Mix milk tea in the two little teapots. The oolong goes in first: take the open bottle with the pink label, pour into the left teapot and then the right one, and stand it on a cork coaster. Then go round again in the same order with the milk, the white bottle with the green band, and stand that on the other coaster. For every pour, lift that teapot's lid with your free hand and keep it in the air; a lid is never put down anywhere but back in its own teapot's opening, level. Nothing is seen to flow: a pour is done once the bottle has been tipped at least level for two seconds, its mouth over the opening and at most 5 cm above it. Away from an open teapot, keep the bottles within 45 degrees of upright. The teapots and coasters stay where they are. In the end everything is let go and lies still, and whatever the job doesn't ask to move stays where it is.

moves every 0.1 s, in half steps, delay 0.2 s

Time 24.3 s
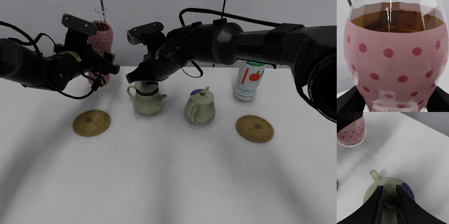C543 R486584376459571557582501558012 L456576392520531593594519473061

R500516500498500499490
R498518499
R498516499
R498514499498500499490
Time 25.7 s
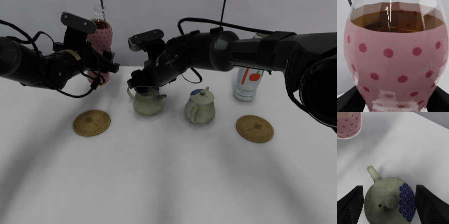C543 R486589376459572557582501557061 L456575392520531593594520473061

hold
hold
hold
R500476500502500501500
R500450500506500502500
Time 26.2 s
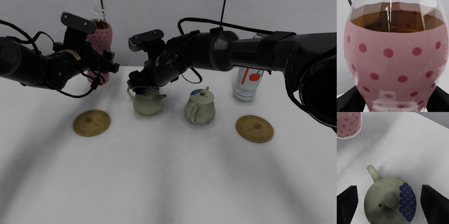C543 R487589376459572557582501557069 L456576392520531593594520473061

R526440499502502501500
R553436496497506497500
R567448497494508493500
R580472491488510491500
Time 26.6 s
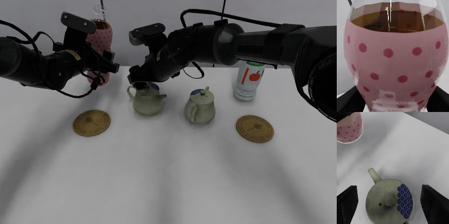C543 R488584376459571557583502556069 L456576392520531593594520473061

R584490486485510490500
R588500481481510487500
R563498485486506491500
R560498482486506491500
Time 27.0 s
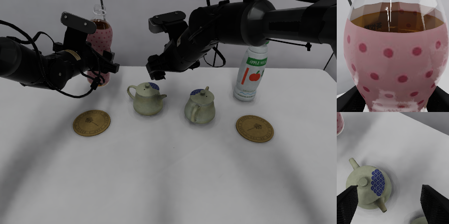C543 R501579375466577555586502551069 L456576392520531593594520473061

R559498479486506491500
R560500477486506493500
R554498482488506493500
R543498486491504495500
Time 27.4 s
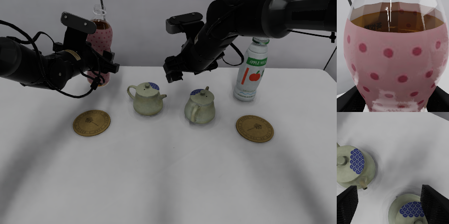C543 R511580373472582549588501547069 L456576392520531593594520473061

R533496485493504495500
R526496486493502495500
R524494488495502496500
R523494489495502496500
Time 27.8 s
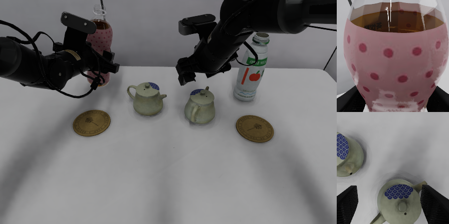C543 R518581370476586546590501544069 L456576392520531593594520473061

R521496491
R521496491495502496500
R521496491
R515494493
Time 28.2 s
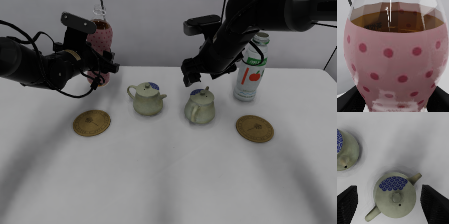C543 R521581369478587544590502543069 L456576392520531593594520473061

R510494495
R506494496
R506494496
R503494497
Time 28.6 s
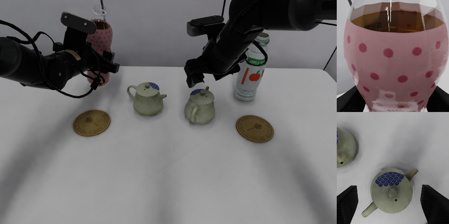C543 R523581369479588543591502542069 L456576392520531593594520473061

R503492497
R503494497
R503496499
hold
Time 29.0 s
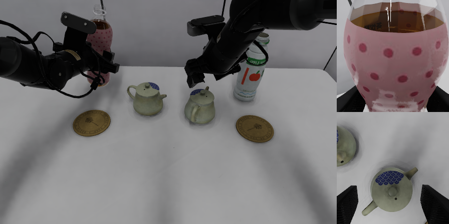C543 R523581368479588543591501542069 L456576392520531593594520473061

hold
hold
R502516507498500499464
R501528509496500499464
R500532511496500499479
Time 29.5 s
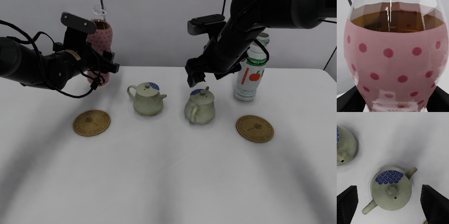C543 R523580368479588543591501542069 L456576392520531593594520473061

R497536508
R495534507496500499500
R495530509
R495526509498502499500
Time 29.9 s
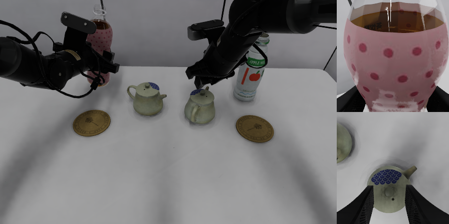C543 R524583369480589541591501542034 L456576392520531593594520473061

R495522509
R495522509
R493520508499500502500
R493518508
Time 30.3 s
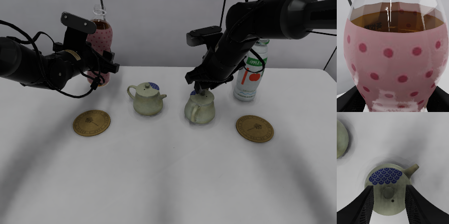C543 R524587369481590539590500543034 L456576392520531593594520473061

R493518506
R493512508
R493510508
R493510506
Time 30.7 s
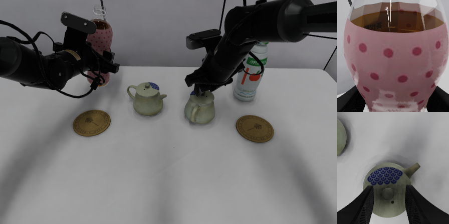C543 R524589369482590539590500543034 L456576392520531593594520473061

R493510506
R493508506
R493510506
R494508504
R496504505
R497500503
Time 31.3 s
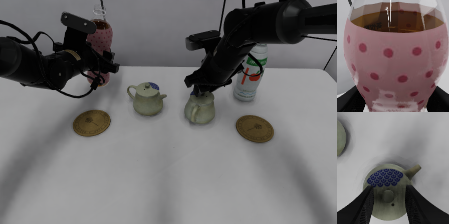C543 R524590369481590539590500543034 L456576392520531593594520473061

R497498501
R499496502
hold
hold
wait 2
